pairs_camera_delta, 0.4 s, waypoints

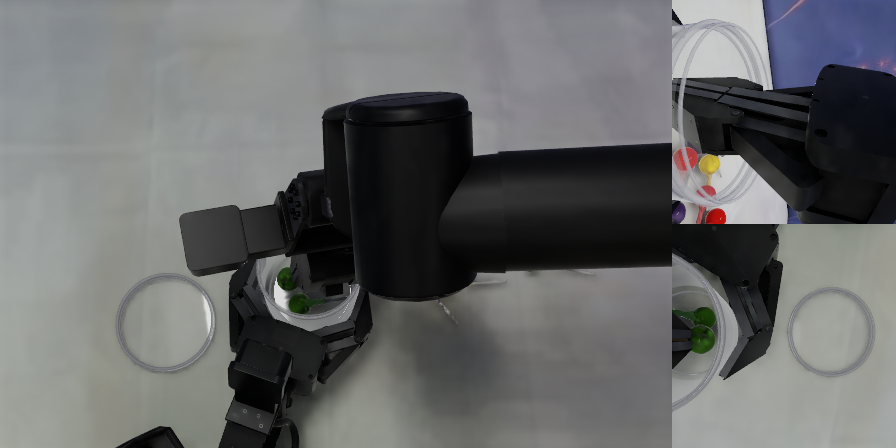R -28 44 808, -21 32 93, -22 -94 27, 3. L -20 43 834, 32 -84 44, 94 31 -9, 99. Camera 862, 0 -29 -96

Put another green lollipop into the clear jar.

R: position x=+0 y=-9 z=-35 rotation rx=+0.6 ry=-1.6 rz=+0.3 grip=+15 | L: position x=+0 y=+0 z=+0 grip=-19
